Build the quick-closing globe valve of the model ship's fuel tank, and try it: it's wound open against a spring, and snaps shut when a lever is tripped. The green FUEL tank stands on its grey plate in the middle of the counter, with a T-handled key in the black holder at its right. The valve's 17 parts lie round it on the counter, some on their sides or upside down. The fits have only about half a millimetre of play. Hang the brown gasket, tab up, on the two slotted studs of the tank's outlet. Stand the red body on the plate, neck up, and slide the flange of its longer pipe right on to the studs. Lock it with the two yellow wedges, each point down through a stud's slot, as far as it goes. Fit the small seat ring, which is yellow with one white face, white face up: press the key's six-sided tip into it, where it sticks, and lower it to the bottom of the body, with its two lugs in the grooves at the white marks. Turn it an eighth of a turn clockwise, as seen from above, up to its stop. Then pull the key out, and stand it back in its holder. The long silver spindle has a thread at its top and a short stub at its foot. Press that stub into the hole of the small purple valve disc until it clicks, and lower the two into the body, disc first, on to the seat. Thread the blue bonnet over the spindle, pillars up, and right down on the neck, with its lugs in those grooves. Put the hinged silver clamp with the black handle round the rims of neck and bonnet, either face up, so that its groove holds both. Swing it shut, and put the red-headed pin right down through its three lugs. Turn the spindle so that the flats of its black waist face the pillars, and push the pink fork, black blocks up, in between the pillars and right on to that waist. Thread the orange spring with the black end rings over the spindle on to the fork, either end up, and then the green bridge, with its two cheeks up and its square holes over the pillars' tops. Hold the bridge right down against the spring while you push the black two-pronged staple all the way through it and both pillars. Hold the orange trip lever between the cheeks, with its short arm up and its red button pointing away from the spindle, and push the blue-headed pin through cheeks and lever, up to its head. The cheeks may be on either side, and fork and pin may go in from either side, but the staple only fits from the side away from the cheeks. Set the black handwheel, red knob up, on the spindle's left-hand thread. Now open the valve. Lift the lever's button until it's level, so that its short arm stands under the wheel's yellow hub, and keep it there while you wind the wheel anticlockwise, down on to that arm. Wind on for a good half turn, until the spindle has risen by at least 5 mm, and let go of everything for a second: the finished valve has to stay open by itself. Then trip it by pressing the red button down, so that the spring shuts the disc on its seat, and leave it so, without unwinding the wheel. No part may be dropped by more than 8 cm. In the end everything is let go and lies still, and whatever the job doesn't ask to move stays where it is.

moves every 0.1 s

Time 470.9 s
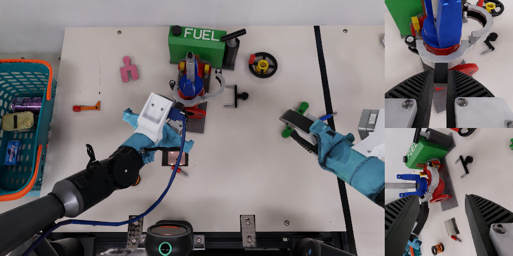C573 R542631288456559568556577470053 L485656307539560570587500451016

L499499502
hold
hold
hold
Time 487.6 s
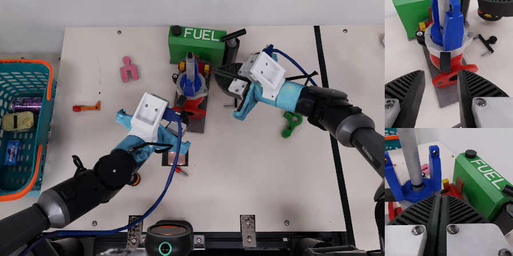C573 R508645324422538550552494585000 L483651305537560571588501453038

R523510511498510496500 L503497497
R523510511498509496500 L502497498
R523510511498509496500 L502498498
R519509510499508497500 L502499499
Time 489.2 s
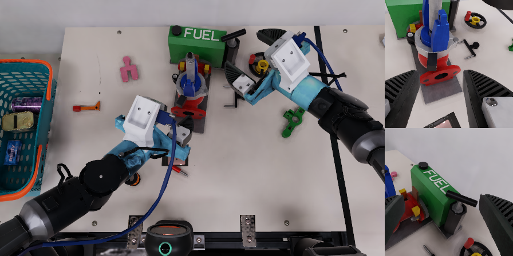C573 R523632333442531575574481565090 L486645299547558567587485453052

R520468506508514501507 L521494495490500484500
R518471504506513501500 L519495496490500486500
R519470501506513502500 L520497495489501487500
R521470498505514503500 L521500494488501488500
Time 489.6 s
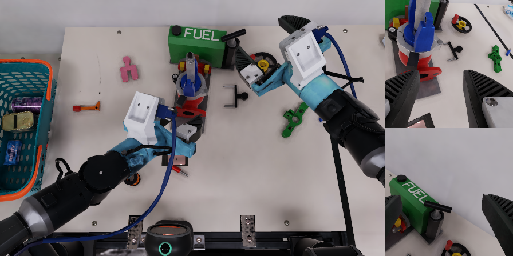C573 R530622335455524586583477550094 L492643298555557561583466457052

R519473497505513503500 L518501495489501489500
R522473494504514504500 L518501494487501489500
R524473490503515505500 L518501493486500488500
R522476489502513505500 L516501493486500489500
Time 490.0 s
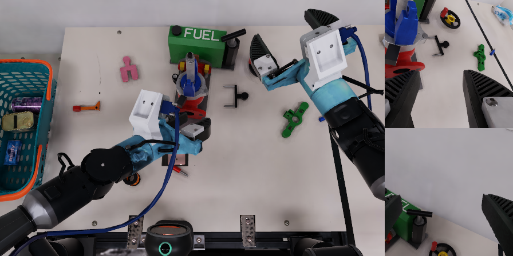C573 R538613333469518593592478534094 L497643295562557554578452461052

R521479483500513506500 L516502491485500490500
R521482476498513508500 L516503490483500490500
R517487477497511508500 L514503492485500492500
R514494472494509510500 L514504490484501492500
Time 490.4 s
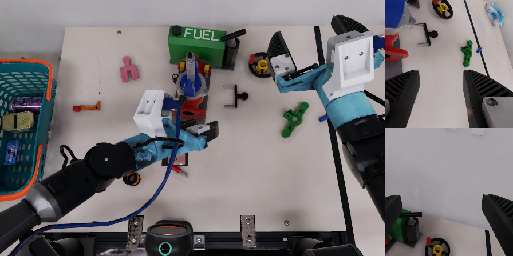C573 R546606326483518597597486520094 L501643292568558545572437472052

R512500467491508512500 L515504489482501492500
R507503474492505509500 L511504491485501494500
R511506475492508511500 L510505490484500495500
R517510474491511512500 L509507489482500496500
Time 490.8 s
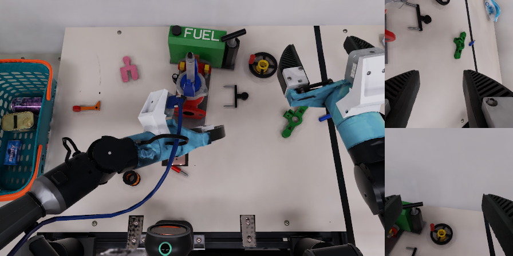C573 R550607316489524596599498512094 L505644289572559535567428484052

R514508479493509510500 L507506492485500497500
R518511479493511510500 L504509490484499499500
R523514478492514510500 L502511489482498500500
R519512482494511508500 L501509492485498500500
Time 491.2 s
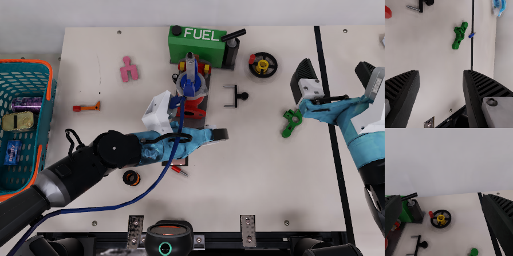C573 R557610308499532595599512498094 L507646285573563526565424499052

R515518481491510509500 L499512491483498502500
R510524478489508510500 L497514490481497503500
R506531475485507514500 L494516488478495505500
R503535475483506515500 L491519488477494506500
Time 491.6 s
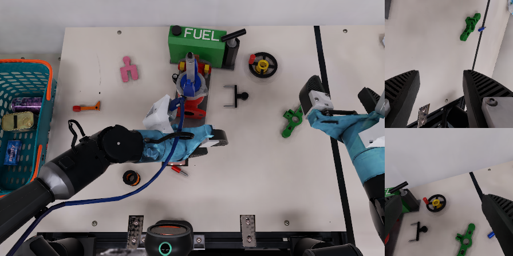C573 R561617301503544590596523485094 L506649281571569516567428518052

R499536477483505516500 L489519489477493508500
R496536478483504516500 L486519490478492509500
R492533481484503516500 L483519491479490510500
R488531483484502517500 L481519492479490511500
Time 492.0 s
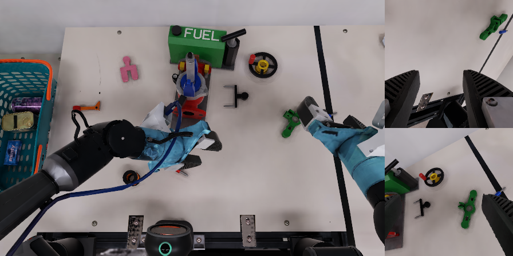C573 R560628293498560580589537474094 L502654278564577505569440540052

R483526485486500519500 L479519494480489512500
R480524487487499520500 L477518495481488513500
R476518490489498521500 L475518496483487514500
R473513492491497522500 L474517497484487515500
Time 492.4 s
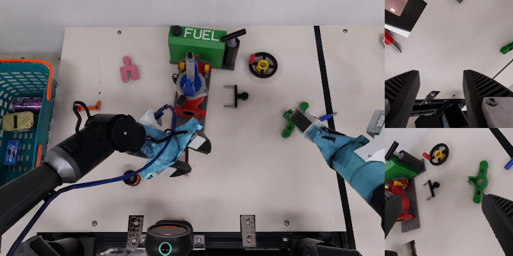C573 R554634289484567572579553469094 L496658276553585498569459559052

R472506495493497523500 L473516498485486516500
R471501497495496523500 L471516498485485516500
R474494501498496522500 L472514499487486515500
R478491503500496519500 L474512500489488514500
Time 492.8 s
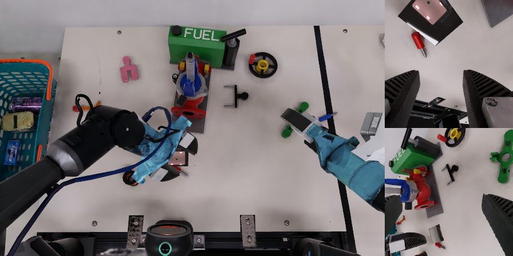C573 R545632288465563569565570469094 L488662275540591492564478574052

R482491503501497516500 L478510501492490512500
R488494502500498511500 L484508501494492509500
R493499502499498506500 L485507501495493508500
R497502501498499503500 L486506501495494507500
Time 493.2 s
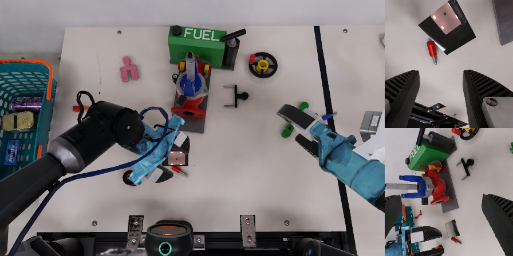C573 R542630288457558570557577471094 L484663275534594490558487580052

R499503501 L486506502495494507500
R499503501 L486506502496494508500
R499503501 L485506501496494508500
R499503501 L485506501496494508500
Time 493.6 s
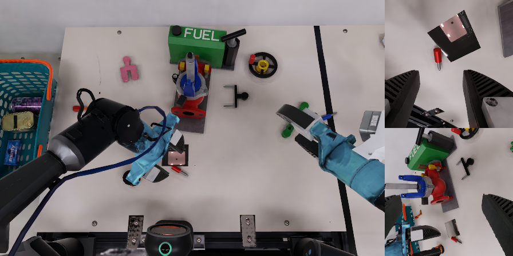C573 R542630288457558569557577471094 L481663275529595490554493584052

R499502501 L489506501496496506500
L492505501497498504500
L494504501498499503500
L494503501
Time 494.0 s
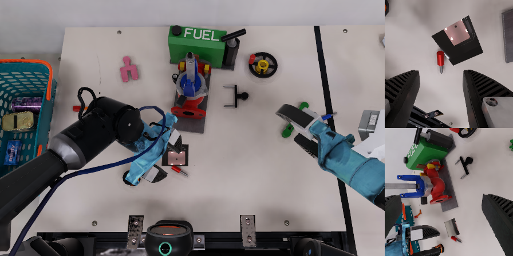C573 R542631288457559568557577470094 L480664275527596489552495585052

L494504500
L495504500
L496503500
L497502501
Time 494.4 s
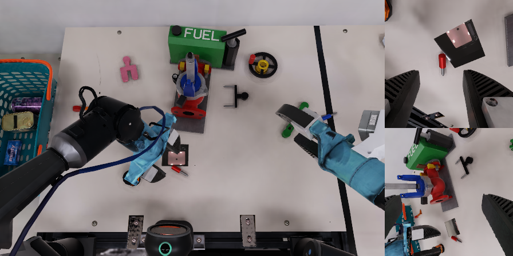C573 R542631288457559568556577470094 L479665275525596488552497586052

hold
hold
hold
hold
L502508498500500500486
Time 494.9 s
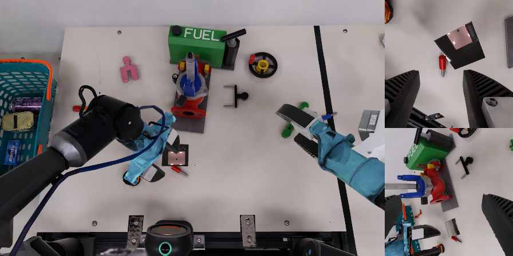C573 R542631288457559568556577470094 L479665275525596488552498586049

L504516497500501500486
L506522497500500500492
L507524497
L507517498
